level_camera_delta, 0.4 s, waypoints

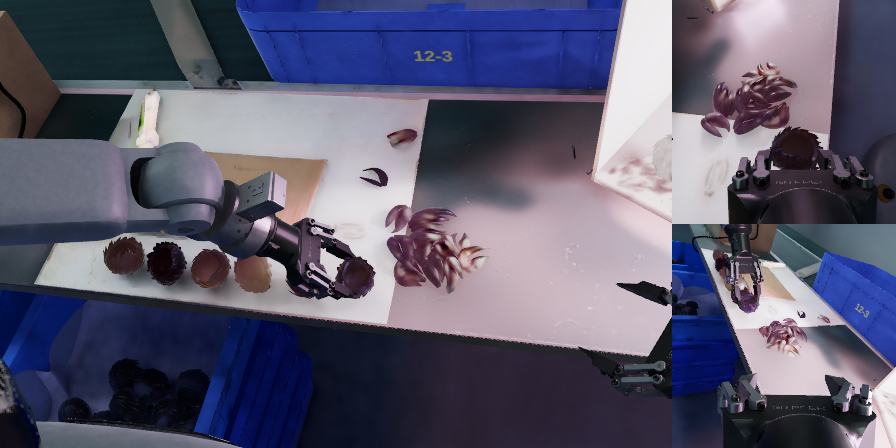R 155 715 338, -55 50 66, 62 -29 73, 80. L -135 808 475, 54 84 4, -4 7 -100, 52. Camera 858, -16 81 57, 98 20 0

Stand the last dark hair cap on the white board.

R506503502500499499501 L499501500501500499460
